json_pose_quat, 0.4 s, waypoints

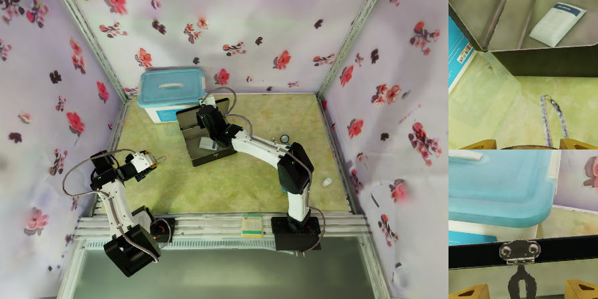R 432 72 248, 89 28 -36, 30 -95 1, 35. L 232 285 185, 69 -56 -46, -72 -54 -43, 29. Camera -165 -3 950, 50 -1 -87, -1 -100 0
{"right": {"position": [0.432, 0.072, 0.248], "rotation": [0.084, -0.814, -0.129, -0.560], "gripper": 0.035}, "left": {"position": [0.232, 0.285, 0.185], "rotation": [0.046, 0.710, -0.476, 0.516], "gripper": 0.029}}

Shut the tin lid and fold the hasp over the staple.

{"right": {"position": [0.433, 0.078, 0.245], "rotation": [0.089, -0.813, -0.143, -0.557]}, "left": {"position": [0.233, 0.285, 0.186], "rotation": [0.041, 0.708, -0.481, 0.516], "gripper": 0.020}}
